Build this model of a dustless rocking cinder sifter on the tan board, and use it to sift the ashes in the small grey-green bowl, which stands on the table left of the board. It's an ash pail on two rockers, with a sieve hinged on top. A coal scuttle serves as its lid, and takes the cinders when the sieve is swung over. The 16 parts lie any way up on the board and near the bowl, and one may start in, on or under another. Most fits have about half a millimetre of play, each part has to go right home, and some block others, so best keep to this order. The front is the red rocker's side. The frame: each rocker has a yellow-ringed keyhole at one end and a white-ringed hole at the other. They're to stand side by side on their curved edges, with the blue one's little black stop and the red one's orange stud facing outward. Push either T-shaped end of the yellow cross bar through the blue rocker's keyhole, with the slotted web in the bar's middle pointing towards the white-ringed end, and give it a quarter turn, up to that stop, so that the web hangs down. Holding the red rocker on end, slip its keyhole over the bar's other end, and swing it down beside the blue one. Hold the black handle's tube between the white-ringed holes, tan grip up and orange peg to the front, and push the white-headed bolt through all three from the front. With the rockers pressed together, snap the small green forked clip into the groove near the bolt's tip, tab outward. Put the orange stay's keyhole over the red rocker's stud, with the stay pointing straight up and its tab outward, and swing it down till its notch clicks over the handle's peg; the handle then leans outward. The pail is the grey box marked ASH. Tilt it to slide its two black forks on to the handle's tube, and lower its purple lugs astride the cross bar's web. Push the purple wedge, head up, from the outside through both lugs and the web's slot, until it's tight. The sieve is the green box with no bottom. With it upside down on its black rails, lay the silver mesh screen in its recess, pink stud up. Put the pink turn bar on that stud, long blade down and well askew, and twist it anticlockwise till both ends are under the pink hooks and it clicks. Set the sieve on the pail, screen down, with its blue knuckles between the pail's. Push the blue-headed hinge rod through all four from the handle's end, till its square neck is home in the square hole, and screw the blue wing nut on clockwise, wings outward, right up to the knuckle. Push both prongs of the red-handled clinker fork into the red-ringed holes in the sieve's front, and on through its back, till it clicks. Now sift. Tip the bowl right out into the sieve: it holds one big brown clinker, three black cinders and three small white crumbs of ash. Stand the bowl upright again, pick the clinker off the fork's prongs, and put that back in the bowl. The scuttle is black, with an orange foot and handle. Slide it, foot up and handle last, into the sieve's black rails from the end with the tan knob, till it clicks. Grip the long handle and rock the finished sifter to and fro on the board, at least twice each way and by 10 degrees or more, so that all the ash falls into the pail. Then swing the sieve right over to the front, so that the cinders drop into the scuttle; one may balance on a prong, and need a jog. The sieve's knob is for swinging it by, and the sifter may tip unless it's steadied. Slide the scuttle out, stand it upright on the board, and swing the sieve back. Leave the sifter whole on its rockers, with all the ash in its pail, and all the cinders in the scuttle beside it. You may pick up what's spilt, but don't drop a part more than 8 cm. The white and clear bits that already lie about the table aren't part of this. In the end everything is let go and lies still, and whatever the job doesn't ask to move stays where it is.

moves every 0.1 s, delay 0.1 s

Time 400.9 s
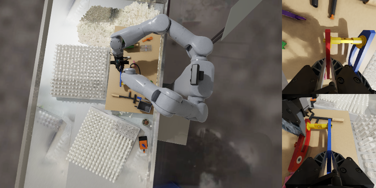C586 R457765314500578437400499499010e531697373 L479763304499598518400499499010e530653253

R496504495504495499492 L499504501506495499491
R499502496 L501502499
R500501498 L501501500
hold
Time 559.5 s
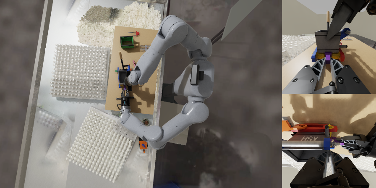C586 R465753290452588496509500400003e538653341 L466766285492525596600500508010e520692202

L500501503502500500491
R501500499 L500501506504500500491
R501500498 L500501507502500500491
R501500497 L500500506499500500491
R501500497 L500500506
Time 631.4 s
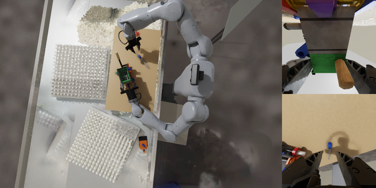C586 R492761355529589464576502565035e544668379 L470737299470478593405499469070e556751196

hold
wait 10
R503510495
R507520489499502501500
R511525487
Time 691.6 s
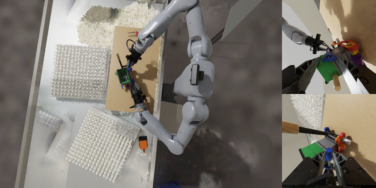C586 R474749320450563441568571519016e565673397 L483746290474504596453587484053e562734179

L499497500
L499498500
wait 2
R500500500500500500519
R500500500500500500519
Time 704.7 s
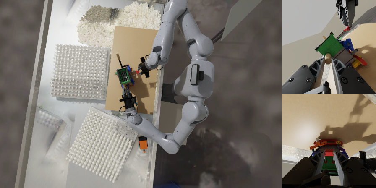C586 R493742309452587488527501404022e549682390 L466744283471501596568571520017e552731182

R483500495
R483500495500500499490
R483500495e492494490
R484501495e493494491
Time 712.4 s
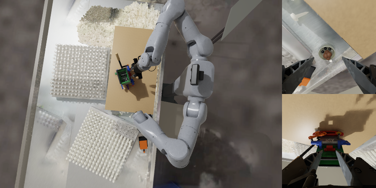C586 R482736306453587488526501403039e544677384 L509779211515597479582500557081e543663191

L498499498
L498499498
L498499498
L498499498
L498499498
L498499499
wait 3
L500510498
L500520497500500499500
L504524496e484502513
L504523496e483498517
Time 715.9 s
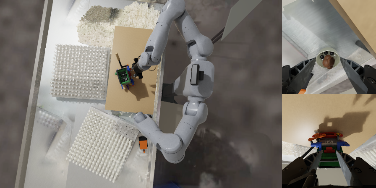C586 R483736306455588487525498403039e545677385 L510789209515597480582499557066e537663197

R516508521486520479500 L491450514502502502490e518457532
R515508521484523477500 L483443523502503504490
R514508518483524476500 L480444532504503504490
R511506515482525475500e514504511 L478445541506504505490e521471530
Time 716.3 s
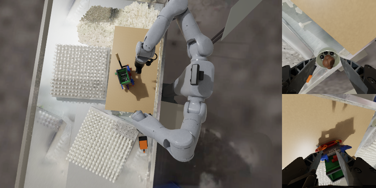C586 R491739313480595475492473404039e550680390 L507769217514598485583497556066e545648207

R508504514483526475500e513503510 L475447542506505506490e519473534
R502499513483526477500 L474449543505505506490
R501498511483525477500 L474451546507504506490
R497498511482526476500 L474454549508504505490
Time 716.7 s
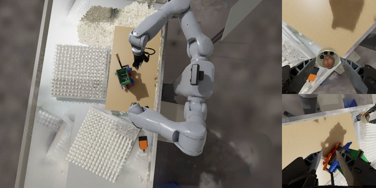C586 R495739317501589454449461423039e555683395 L499748235508600494586496551066e552639217

R493496510482526476500 L474456550508505505490e505489530
R487495512482526476500 L473459553508505506490e501491533
R483495513482526477500 L472461553507505506490
R478495516481526477500e504508504 L472466557508505506490
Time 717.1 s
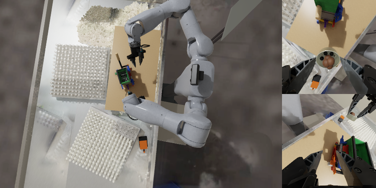C586 R492735319507571430415468458039e557688397 L489731256501600507589496545066e553636226

R474494518480526478500e503509503 L472471559509505506490
R469495523481526479500 L473477561509505505490
R466496526480526479500 L472480562509505505490e482507530
R463499531480526479500 L472487564510506505490e480510532
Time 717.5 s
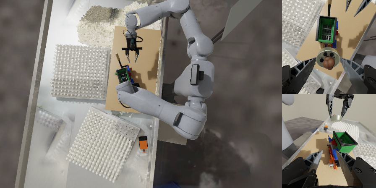C586 R482731326497546411400491499039e558692399 L478719280494598520592497539066e548637234

R461501535479526480500 L471492564510506505490
R463504535481523483500 L474502558509505505490
R466506534483520485500 L477509553508504504490
R474506525487515489500 L485513539505503502490
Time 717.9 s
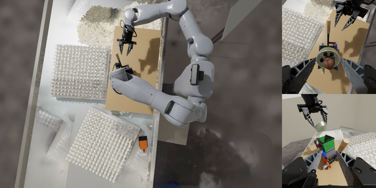C586 R468729337477525406406518528039e559698399 L468716301489594533594499533066e541642243

R481507517491511493500 L489513528504503502490
R490505508496505496500 L495507514
R496504503 L499503505
L500500502
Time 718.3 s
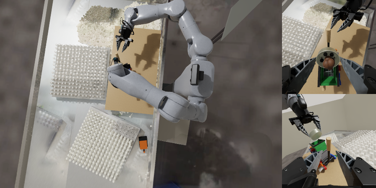C586 R460731345464515408414532539039e558701399 L463720313488591539596500530066e535647248

L500500502
L500500502
hold
hold
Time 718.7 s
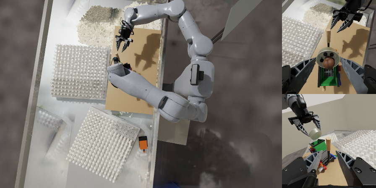C586 R460731345464515408414532539039e557701399 L463720313488591539596500529066e535647248

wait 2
L500510500503500501490
L499519500507500503490
L502515497514499503490
L503504496519499504490
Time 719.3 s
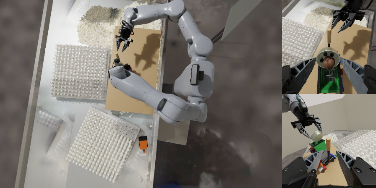C586 R460731345464515408414533539039e557701399 L462724314485587546596501529066e535647243

L503498493521499506490
L504497494522500506490
L505499493522500505490
L503501492522500505490
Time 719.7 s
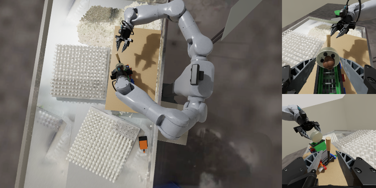C586 R460731345464515408414533539039e557701399 L463723313478568570596502529066e535648227

L503505492522499505490
L503505492522499505490
L504506492521500505490
L503506491521500505490
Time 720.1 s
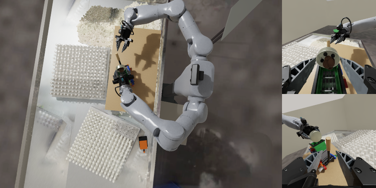C586 R460731345464515408414533539039e557701399 L464723311473540588596502529066e532655213

L502506491522499504490
L502506491522499504490
L503504492522499505490
L502502493521500505490
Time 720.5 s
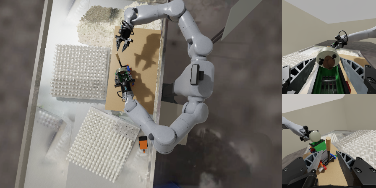C586 R460731345464515408414533539039e557701399 L465723309471508595596501529066e527668206

L501497493520500505490
L500492493520499505490e493543486
L500492494515499504490e497539485
L498494493512499502490
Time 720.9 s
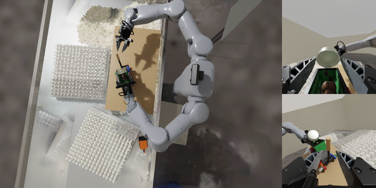C586 R460731345464515408414533539039e557701399 L466721307472479594596501529066e523682202

L499496496506499501490
hold
hold
hold
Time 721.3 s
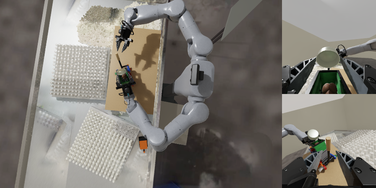C586 R460731345464515408414533539039e557701399 L466720306472472592596500530066e523688200

hold
hold
hold
hold
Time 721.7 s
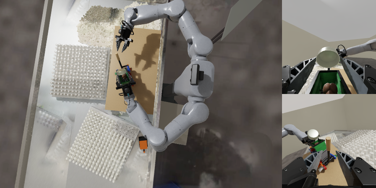C586 R460731345464515408414533539039e557701399 L466720305471471592595500530066e523688200

hold
hold
hold
hold
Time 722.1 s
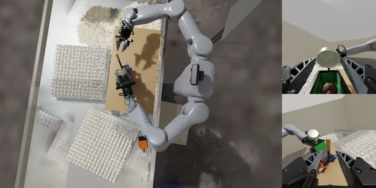C586 R460731345464515408414533539039e557701399 L466720305471471591595500530066e523687200

hold
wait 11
L499494502493500498490
L499489504486500495490
L503483486480500494490e532466475
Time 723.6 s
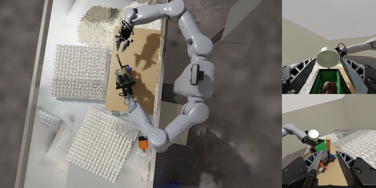C586 R460731345464515408414533539039e557701399 L465720306471479593595499530066e525684198

L508487467476499491490e546466465
L511493447477497491490
L516502439479497491490
L517511436479496491490
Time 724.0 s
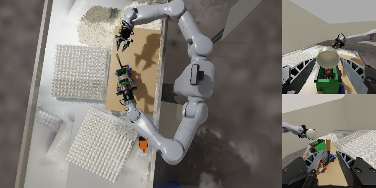C586 R460731345464515408414533539039e557701399 L469719292469517594595496532066e542673187

L518515438479497490490
L520518441478497490490
L519520441477496490490
L521523444477496489490
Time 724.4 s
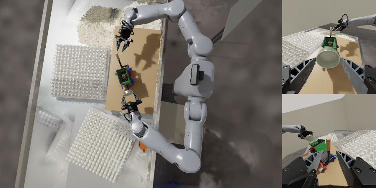C586 R460731345464515408414533539039e557701399 L478729266471551581592493538066e560671178

L521527445477496489490
L522532447476497489490
L523535448475497488490e505468518
L524539451474497487490e497469521
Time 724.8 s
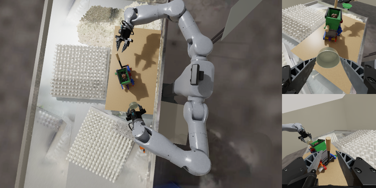C586 R460731345464515408414533539039e557701399 L486741244478579557589492545066e567664179

L525542452474497487490
L526547455474497487490
L527549457474497487490
L528551462475497486490
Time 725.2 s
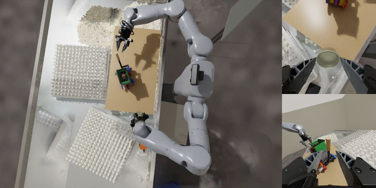C586 R460731345464515408414533539039e557701399 L496758225491597523586495552066e562656187

L528552465475497486490
L526550474479498488490
L523546482482499489490
L518536489487499491490e460508526
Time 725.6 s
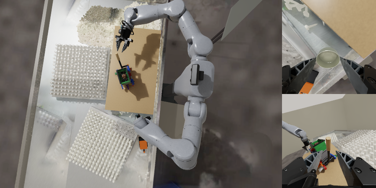C586 R460731345464515408414533539039e557701399 L504776212505600494583499556066e549656193

L512526493491499494490e467504528
L506512494494500497490
L503505498
hold
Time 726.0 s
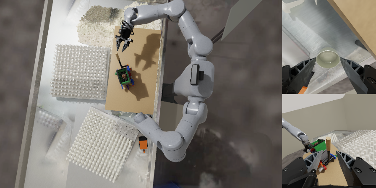C586 R460731345464515408414533539039e557701399 L509787209514597480582500558066e537659201

hold
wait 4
L500502500
L500505500
L501507500499501499490
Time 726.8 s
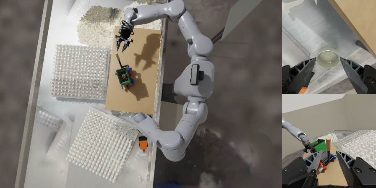C586 R460731345464515408414533539039e557701399 L509787209514597480582500557066e536659202

L501507500e489500515
L500504500e492497514
L500501497
hold
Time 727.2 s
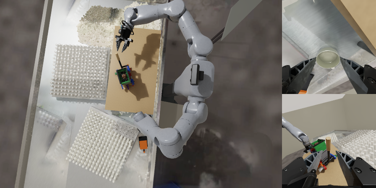C586 R460731345464515408414533539039e557701399 L509789209514597479582500557066e534659205

hold
L501500500500500499517
L501500500500500499517
L500500500500500500515
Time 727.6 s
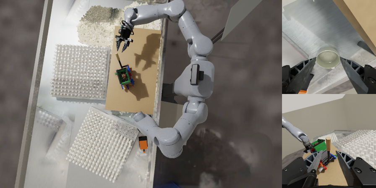C586 R460731345464515408414533539039e557701399 L509790209515597479582500557073e533659205

hold
hold
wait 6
L499490502
L497480504
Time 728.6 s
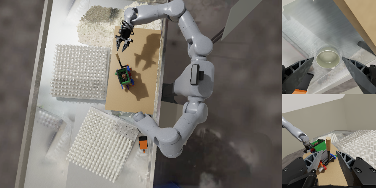C586 R460731345464515408414533539039e557701399 L509789209515597479582500557082e534658206

L489467508501501501500
L482459512502502502500e516472519
L463463519505505507500e512477518
L448469523508509511500
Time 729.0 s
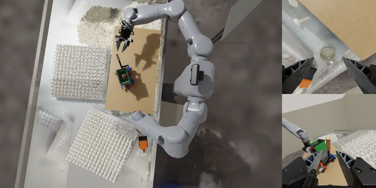C586 R460731345464515408414533539039e557701399 L504777214513598482583499555082e538652209

L445473530511511511500
L447474533511512510500
L450473536510515509500
L454472539509516508500
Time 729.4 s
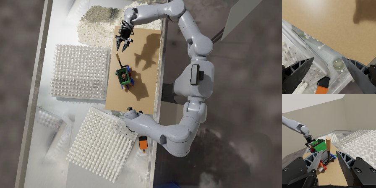C586 R460731345464515408414533539039e557701399 L484766226498600497591504541082e540649211

L459471543509518507500
L462470545508519506500
L467469547507521505500
L471469550506523505500
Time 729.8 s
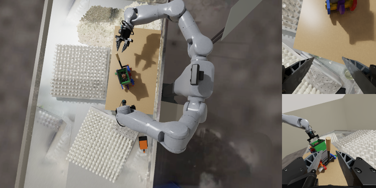C586 R460731345464515408414533539039e557701399 L470755241490599510598508520082e538649214

L477469553505526504500
L482468555504528503500
L489469557501530503500
L494470558499533503500
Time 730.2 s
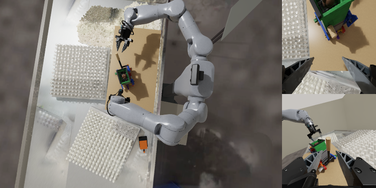C586 R460731345464515408414533539039e557701399 L460741265492597522597513479082e532651224

L502473557496536502500
L506475554494536502500
L510479549491537501500
L512483544489537502500
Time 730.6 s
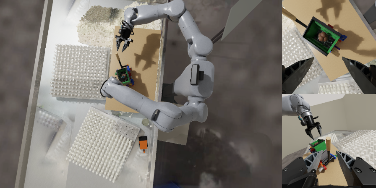C586 R460731345464515408414533539039e557701399 L462730286500598518573512433082e529652238

L511489536489532503500
L510493528490527503500
L507497518492519502500
L505499513493513501500
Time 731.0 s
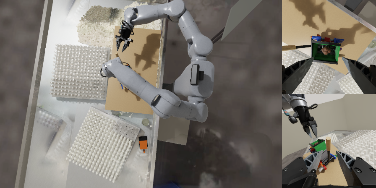C586 R460731345464515408414533539039e557701399 L466725298501600503538502408082e528654252

L503500506496507501500e504501515
L501501504e504499509
hold
hold
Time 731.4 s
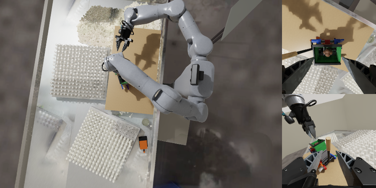C586 R460731345464515408414533539039e557701399 L467725301500600498530498405082e529655256

hold
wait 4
L500507500500500500472
L500514500500500500472
L501519498500500500483
